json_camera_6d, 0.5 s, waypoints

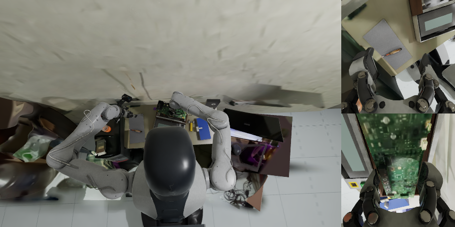R 10 -22 1270, -13 28 95, 23 -93 30, 74. L -282 1 1134, 36 7 93, 85 38 -36, 77. Camera 1280, -2 -31 -95
{"right": {"position": [0.010, -0.022, 1.270], "rotation": [-0.965, -0.254, -0.060, 0.225, -0.927, 0.301], "gripper": 0.074}, "left": {"position": [-0.282, 0.001, 1.134], "rotation": [0.381, -0.921, -0.080, 0.851, 0.383, -0.359], "gripper": 0.077}}

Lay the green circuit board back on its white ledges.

{"right": {"position": [0.007, -0.016, 1.293], "rotation": [-0.961, -0.269, -0.069, 0.239, -0.926, 0.293], "gripper": 0.033}, "left": {"position": [-0.282, 0.001, 1.134], "rotation": [0.381, -0.921, -0.080, 0.851, 0.384, -0.359], "gripper": 0.078}}
